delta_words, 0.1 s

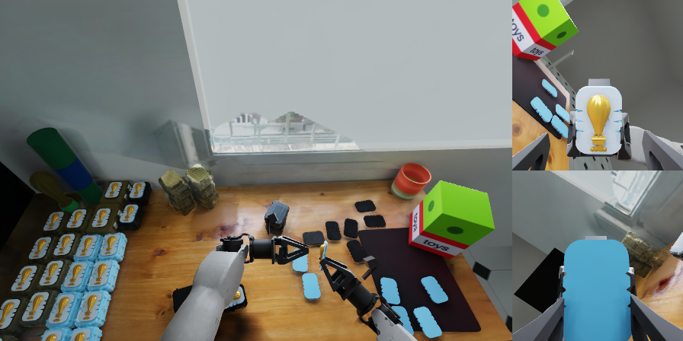R 186 711 269, -70 -27 66, 15 85 51, 49. L 133 702 302, 99 -13 -6, -14 -84 -52, 74. Base. Camera 901, -1 76 65, 100 1 0

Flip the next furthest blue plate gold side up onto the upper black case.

R left 2 up 1 tipaway 0 close 41 L right 3 up 2 tipright 1 open 1 B500500500
